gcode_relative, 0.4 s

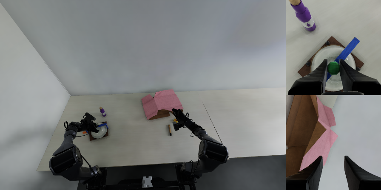R 393 -273 197, 84 43 -31, 17 34 93, 37. L 328 355 130, 46 -26 -85, -55 -83 -4, 20. Camera -76 10 987, 64 -4 -77, -4 -100 2

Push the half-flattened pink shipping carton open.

T1 G91 G1 X20.7 Y-38.0 Z-16.9 A4.8 B2.6 C0.0 S38.0
T2 G91 G1 X-2.8 Y2.0 Z-11.7 A0.0 B0.6 C-0.5 S8.6
